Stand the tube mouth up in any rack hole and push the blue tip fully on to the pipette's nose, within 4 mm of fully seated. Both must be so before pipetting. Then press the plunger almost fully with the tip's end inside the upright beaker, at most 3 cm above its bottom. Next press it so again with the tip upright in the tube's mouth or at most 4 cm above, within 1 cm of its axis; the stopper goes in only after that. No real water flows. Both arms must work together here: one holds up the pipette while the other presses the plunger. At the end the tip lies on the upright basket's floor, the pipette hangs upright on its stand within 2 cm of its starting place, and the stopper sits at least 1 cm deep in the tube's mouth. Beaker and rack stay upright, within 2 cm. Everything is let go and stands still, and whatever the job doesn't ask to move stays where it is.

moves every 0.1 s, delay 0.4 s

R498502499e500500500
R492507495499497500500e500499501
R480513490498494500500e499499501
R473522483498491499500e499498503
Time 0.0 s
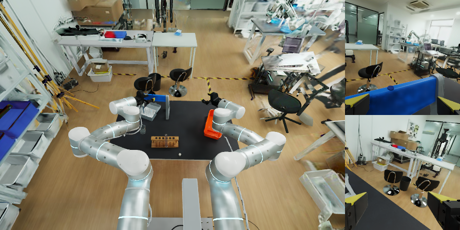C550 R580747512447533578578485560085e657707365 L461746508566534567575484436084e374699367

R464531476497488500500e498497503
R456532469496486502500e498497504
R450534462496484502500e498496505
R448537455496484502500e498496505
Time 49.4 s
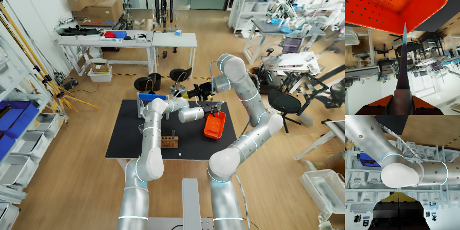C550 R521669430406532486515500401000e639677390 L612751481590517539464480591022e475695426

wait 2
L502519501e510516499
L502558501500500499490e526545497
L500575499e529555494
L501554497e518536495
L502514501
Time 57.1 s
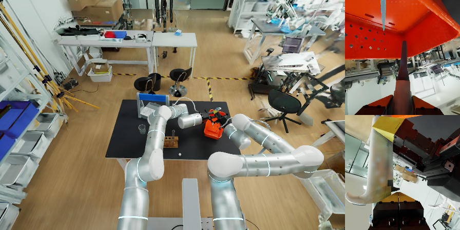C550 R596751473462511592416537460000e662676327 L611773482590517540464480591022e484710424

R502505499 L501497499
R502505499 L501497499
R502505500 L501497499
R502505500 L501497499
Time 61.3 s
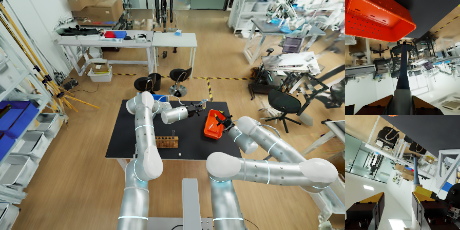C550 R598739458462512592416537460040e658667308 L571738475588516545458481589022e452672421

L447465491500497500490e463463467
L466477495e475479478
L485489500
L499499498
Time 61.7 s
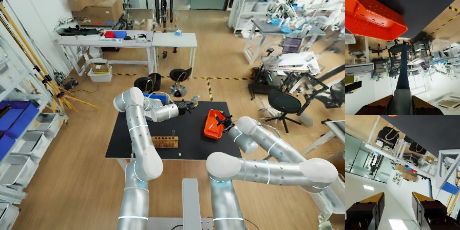C550 R598739458462512592416537460040e658667308 L550724471587517547456481588022e438657412

hold
hold
hold
hold
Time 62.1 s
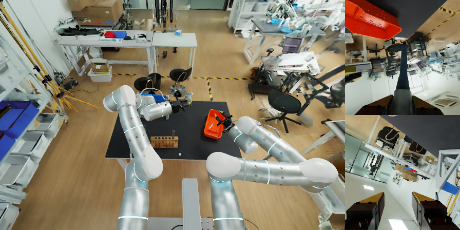C550 R598739458462512592416537460040e658667308 L544720471586516548455481587022e432652407

L491504508498496501490e497499498
L467514530494487504490e490496493
L431529553488476507490e482492486
L391544567482466510490e474489479
L357556563477460510490e469487473
L403535532486475506490e480491482
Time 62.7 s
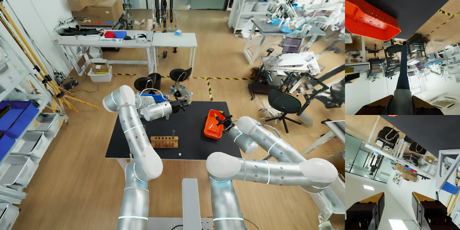C550 R598739458462512592416537460040e658667308 L540723476582520554448483584022e430651405

L393539519485475505490e480492481
L364554512478466504490e476493477
L394534506486476504490e482494481
L406535487486479502490e484494482
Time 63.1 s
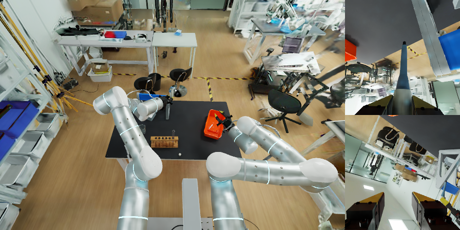C550 R598739458462512592416537460040e658667308 L494742502544548576415494553022e420647398

L405535487486478501490e485496484
L418529484489482501490e486497485
L463513489495492501490e494498492
L491501498
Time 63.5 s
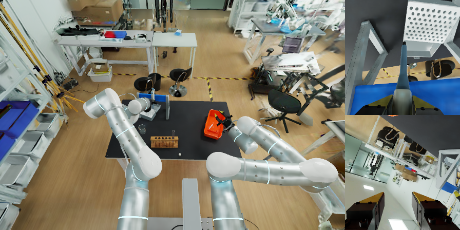C550 R598739458462512592416537460040e658667308 L452758505514567573402499520022e413645391

L498496503
L499496503
L500497503
L500497503
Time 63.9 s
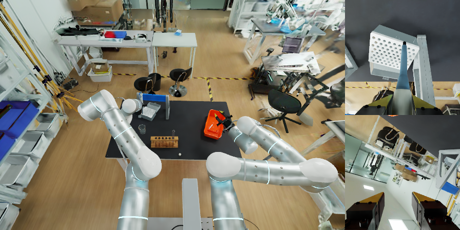C550 R598739458462512592416537460040e658667308 L437764501505572569400499508022e410644388

L500498502
hold
hold
hold
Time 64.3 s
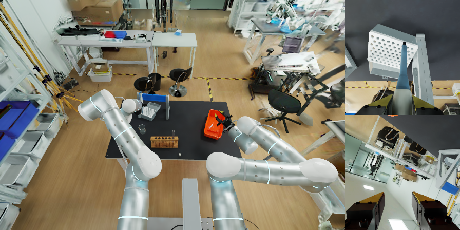C550 R598739458462512592416537460040e658667308 L437763502505572569400499508022e410644388

L500503505
L501506509
L502508511500500499490e494512505
L501508510e493512504
L500504511
L501504509
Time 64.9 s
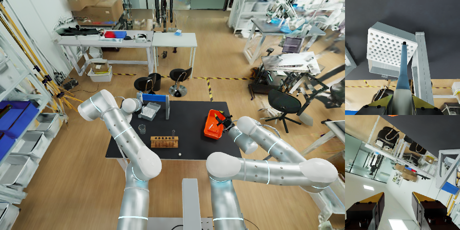C550 R598739458462512592416537460040e658667308 L437764504505572569400499508022e410646389

L502507507499500499490
L501506506
L501504506
L502504506
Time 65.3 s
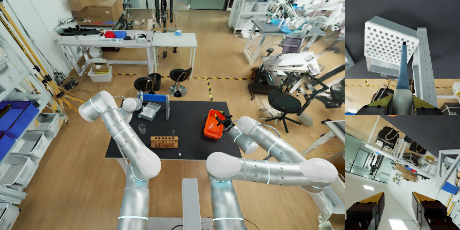C550 R598739458462512592416537460040e658667308 L437766508506572569400500508022e408649391

L502505505
L501504503
L500505501
L500506500
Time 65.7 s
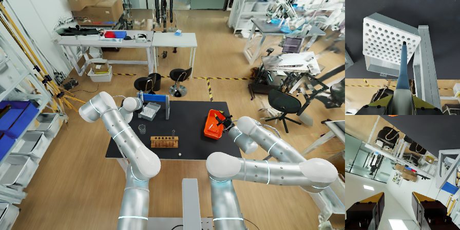C550 R598739458462512592416537460040e658667308 L438767510506572569400501508022e407651392

L501506500
L501506500
L500506500
L500507500
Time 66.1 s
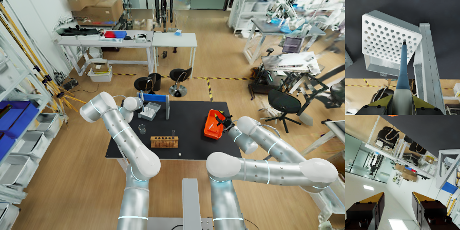C550 R598739458462512592416537460040e658667308 L438768511506572569400501508022e408652393

L500506500
L501506500
L501506500
L500507500
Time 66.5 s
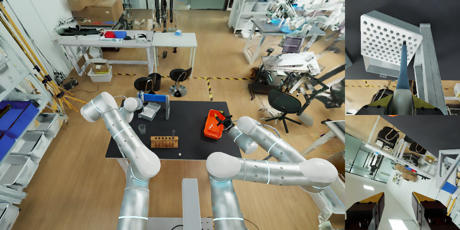C550 R598739458462512592416537460040e658667308 L438769511506572569400501508022e408653393

L500507500
L500505500
L501503500
hold
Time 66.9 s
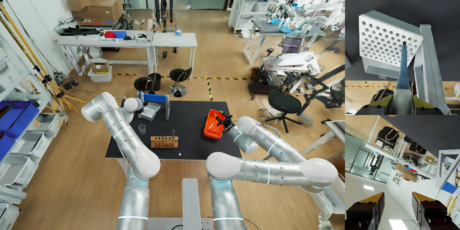C550 R598739458462512592416537460040e658667308 L438771511506572569400501508022e408654394

hold
hold
hold
L500502500
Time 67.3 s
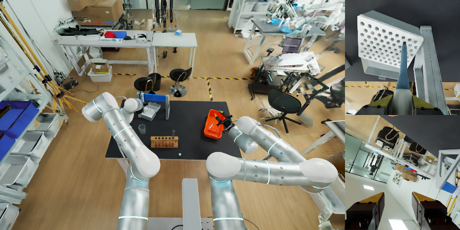C550 R598739458462512592416537460040e658667308 L438772512506572569400501508022e408655395

L500503500
L500503500
L500503500
L500503499
L500503498
L500503498
L500503498
L500503498
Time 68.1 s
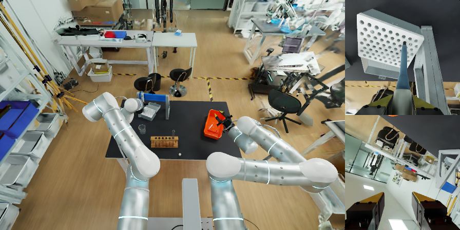C550 R598739458462512592416537460040e658667308 L438772512506572570400501508022e408655395

L500503498
L500503498499500500519
L500503498499500500519
L500502498500500500516
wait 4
L500491491
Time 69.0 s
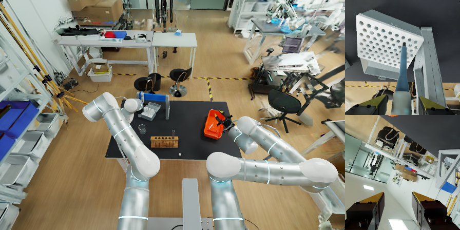C550 R598739458462512592416537460040e658667308 L438773512506572569400501508039e409654395

L500481482
L499474478
L499473478
L500483486
L501491495
L501497500
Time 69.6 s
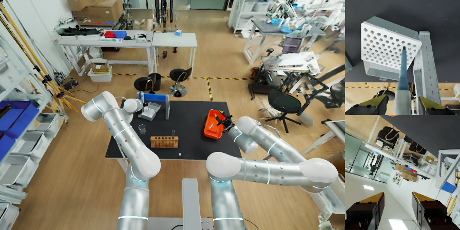C550 R598739458462512592416537460040e658667308 L437767505506572569400500508039e409649391

L501498501
L500498501
L500498501
hold
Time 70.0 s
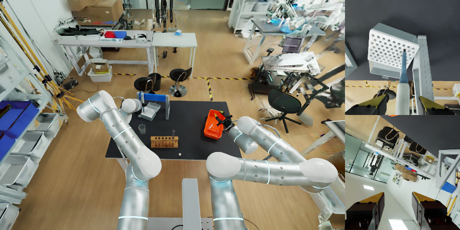C550 R598739458462512592416537460040e658667308 L437764503506572569400501508039e408645388

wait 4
R495504499499499500500e501501503
R481517494496494500500e503505513
R461534487492487499500e507511527
R441550477488481498500e509518541
R427560467484475498500e508524554
R421564458482471497500e506529564
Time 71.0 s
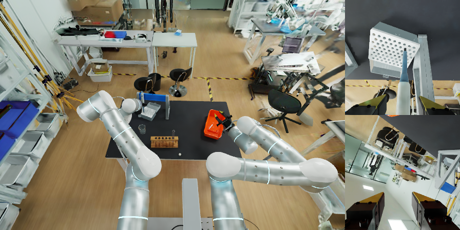C550 R596741457459513590417536457040e659669312 L437764503506572569400501508039e408645388

R419564448483468495500e501533571
R422562440483466493500e495536576
R431557438484465491500e487536578
R436549432487462489500e479537579
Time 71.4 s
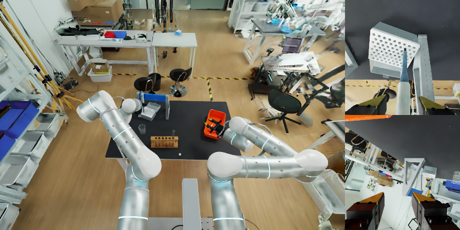C550 R566767442430535563442525422040e662679331 L437763503506572569400501508039e408645388

R448542438489463487500e472536577
R461533451493466486500e466532572
R469525459496469487500e462527565
R477519470498472487500e461522557
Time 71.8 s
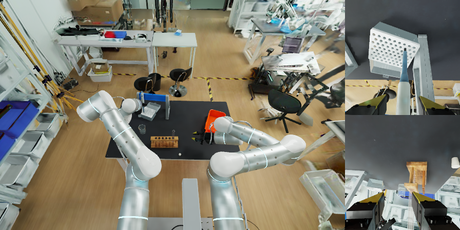C550 R542788418418555515489510401040e658692359 L437763503506572569400501508039e408645388

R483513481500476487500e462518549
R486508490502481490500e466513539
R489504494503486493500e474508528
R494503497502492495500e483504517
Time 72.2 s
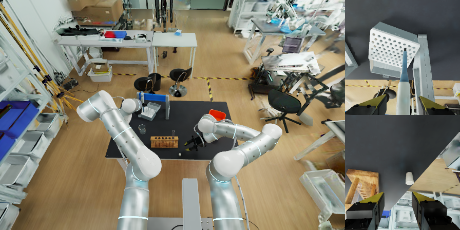C550 R534798405430569482527502404040e649702380 L437763503506572569400501508039e408645388

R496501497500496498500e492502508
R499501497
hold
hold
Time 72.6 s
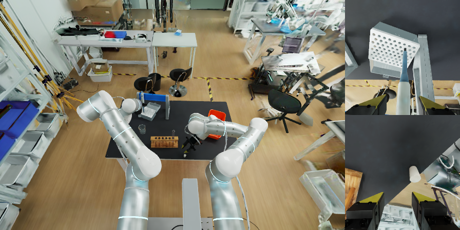C550 R530799403443577472545501411040e639707392 L437763503506572569400501508039e408645388

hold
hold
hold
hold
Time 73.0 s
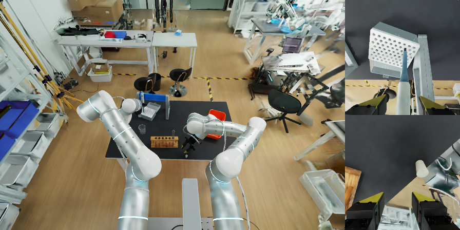C550 R530800402444577470547500412040e640706391 L437763503506572569400501508039e408645388

R514500497501499499500e508497493
R540500492502497497500e521492479
R548499491502498496500e526490473
R528498497e516494482
R508498499
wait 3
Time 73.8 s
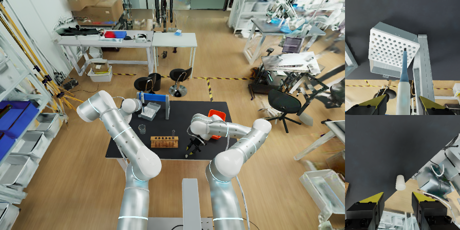C550 R543800399448580470549499413040e644705387 L437763503506572569400501508039e408645388

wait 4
R497504499500500500493
R494509496500500500493
R493513493
R492513491
R492513491
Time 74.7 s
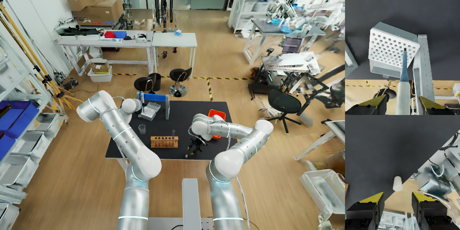C550 R542800399447580471549500413036e644704386 L437763503506572569400501508039e408645388

R495509493
R496509493
R493511494
R492513492
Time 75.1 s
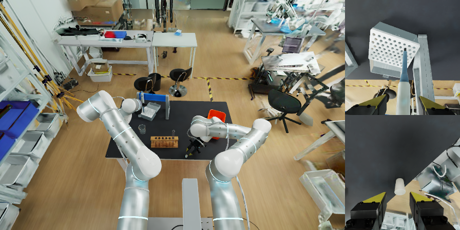C550 R539804398447580471548500412033e643705388 L437763503506572569400501508039e408645388

R493512492
R497507494500499500467
R499503496500499500467
R499501498499499500481
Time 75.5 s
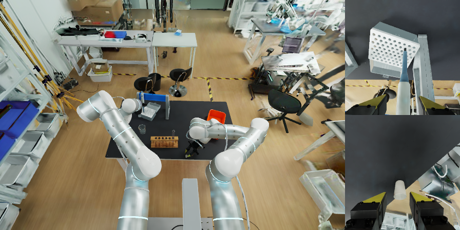C550 R537809396447580471548500413033e641705390 L437763503506572569400501508039e408645388

R500501499499499500489
R499501500500500499489
R499501500500500499489
R500494499
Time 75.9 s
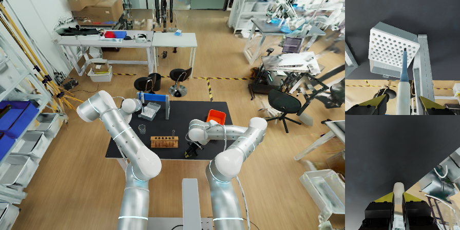C550 R536810395448580470550500413012e640705391 L437763503506572569400501508039e408645388

R500489499
R491470508500503501490
R483455516500506501490
R476446523502507501490
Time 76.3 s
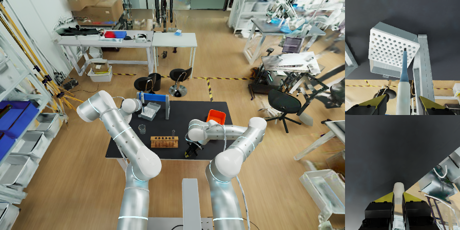C550 R536809395448580470550500413012e640705391 L437763503506572569400501508039e408645388

R475445523502506502490
R475445521502505502490
R475445523502506502490
R474444522502505502490
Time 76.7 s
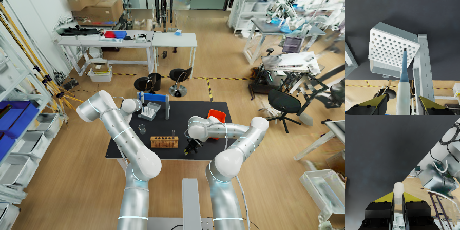C550 R532795399447581474542497409012e640703391 L437763503506572569400501508039e408645388

R474444522502506502490
R474444523502506502490
R475445521502505501490
R482464514502502501490
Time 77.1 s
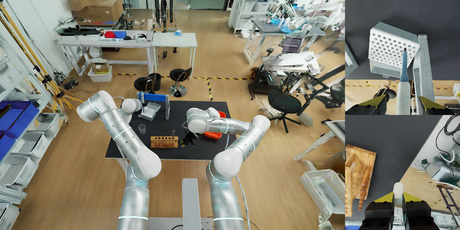C550 R523772409444580480531497405012e637699395 L437763503506572569400501508039e408645388

R490484506502499502490
R498498500
hold
hold
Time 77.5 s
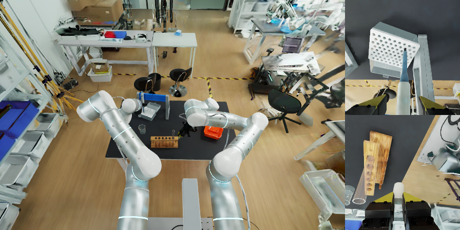C550 R517757415442580485525500403012e633697399 L437763503506572569400501508039e408645388

R492497512500503500490e493490505
R478492535500508500490e480473513
R474491543501509500490e475470516
R484493527501505500490e483484510
R494497508
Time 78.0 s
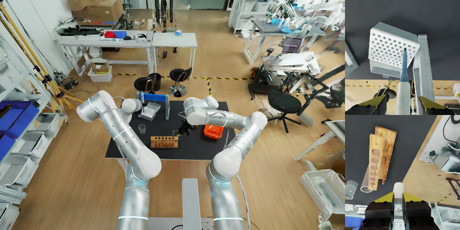C550 R514756418441580486522499402012e630694401 L437763503506572569400501508039e408645388

R499499501
hold
hold
R498501501
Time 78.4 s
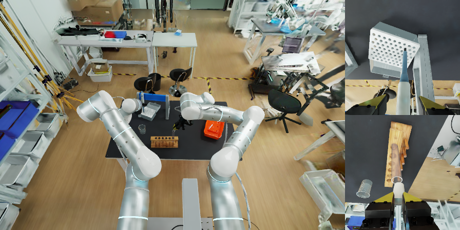C550 R509754427441580490516500401012e626688404 L437763503506572569400501508039e408645388

R497502501
R496503501
R497504500
R498506500
R500507500
R501505499
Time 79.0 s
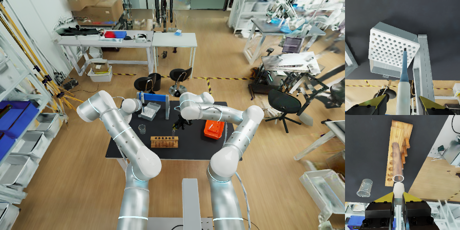C550 R508754428441580491516500401012e625688404 L437763503506572569400501508039e408645388

R501505499
R501506500
R501505499
R501505500
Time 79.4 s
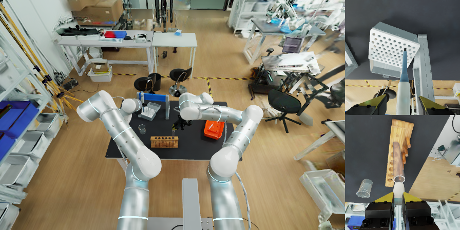C550 R508755428441580491516500401012e625688405 L437763503506572569400501508039e408645388

R501505500
R501505500
R501505500
R501506500
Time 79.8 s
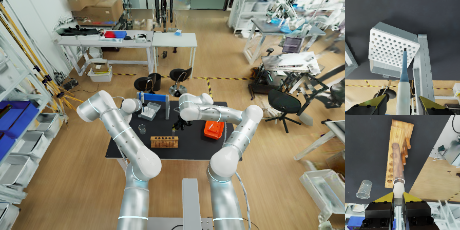C550 R508757428441580491516500401012e625688405 L437763503506572569400501508039e408645388

R501505499
R501505499
R500505500
R501505499
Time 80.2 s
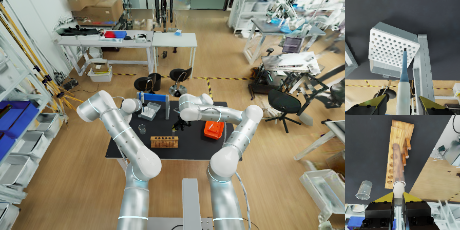C550 R508758428441580491516500401012e625688405 L437763503506572569400501508039e408645388

R501505499
R501506500
R501505500
R501505500
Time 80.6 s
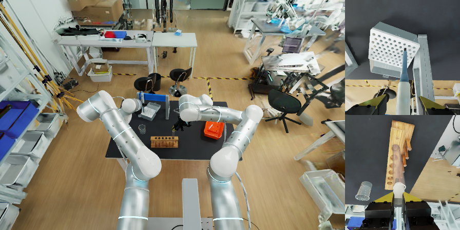C550 R508759428441580491516500401012e625688405 L437763503506572569400501508039e408645388

R500505500
R501505500
R501504499
R502503499
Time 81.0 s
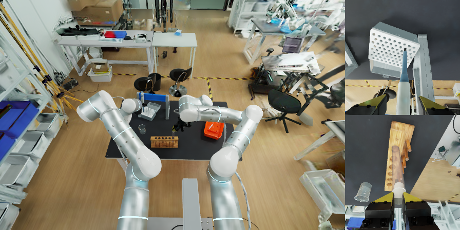C550 R508761428440580491516500401012e625688405 L437763503506572569400501508039e408645388

R502503498
R502503498
R502503498
R502503498
R502503498
R502503498
R502503499499500499527
R502503499499500499527
R502503498499500499522
R501503498500499500506
R501502498
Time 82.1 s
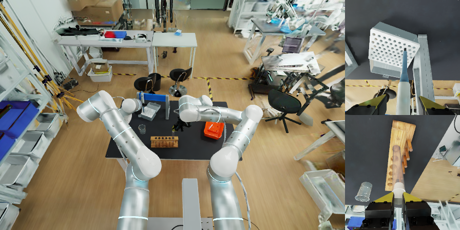C550 R508761428440580491516500401024e625688405 L437763503506572569400501508039e408645388

hold
hold
R511487501
R521473503
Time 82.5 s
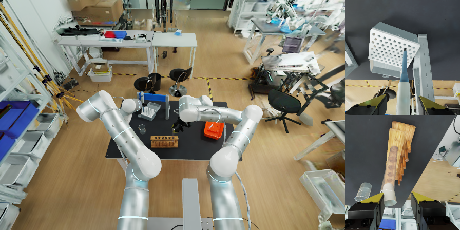C550 R508761428441580490517501401038e625688405 L437763503506572569400501508039e408645388

R523461509
R522458512501502502500
R513472509501502502500
R502486507501501502500
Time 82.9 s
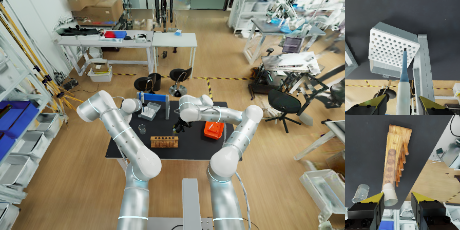C550 R514757427443581488518499402038e627689403 L437763503506572569400501508039e408645388

R499496502
R499497502
R499497501
R498497500
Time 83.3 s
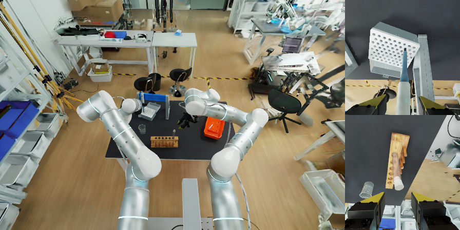C550 R519749429442581490517499401038e631689401 L437763503506572569400501508039e408645388

R499498500
hold
hold
hold
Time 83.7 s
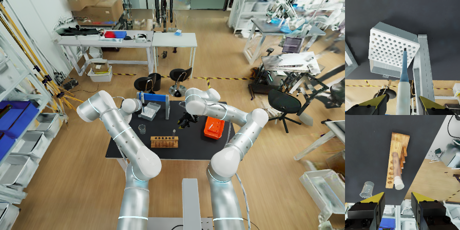C550 R519748429441580490517500401038e631689401 L437763503506572569400501508039e408645388

R495502499500500500462
R490505497500500500462
R489507496500500500476
R491508495500500499495
R492508496
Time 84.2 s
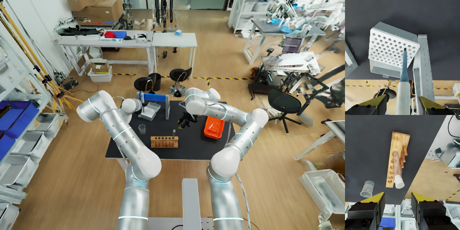C550 R517748429441580490516500401015e630689401 L437763503506572569400501508039e408645388

R493507495
R494507496
R494506497
R495506497
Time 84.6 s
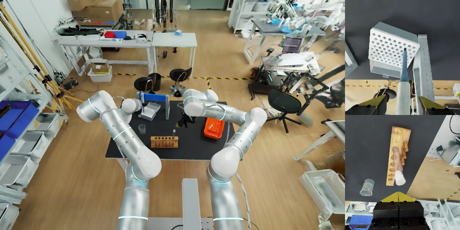C550 R513750428440580490516500401000e628689402 L437763503506572569400501508039e408645388

R496505497
R496505497
R496505498
R498505498
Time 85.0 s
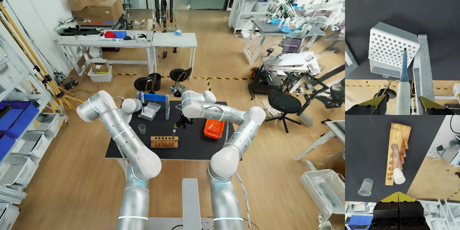C550 R511751427441580490516500401000e627688403 L437763503506572569400501508039e408645388

R500505499
R501506499
R501508499
R501508499
